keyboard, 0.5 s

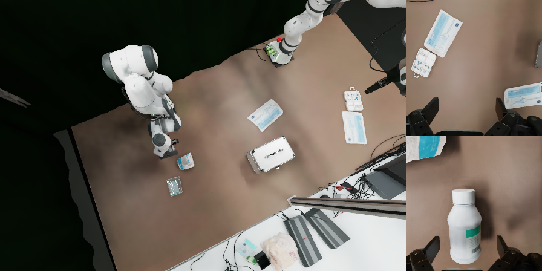R -250 1311 266, -5 99 12, -96 -1 -29, 87. L 846 858 461, 2 100 1, -88 2 -47, 87. Camera 1340, 0 97 25, 100 0 0

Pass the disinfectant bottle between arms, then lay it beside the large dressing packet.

-
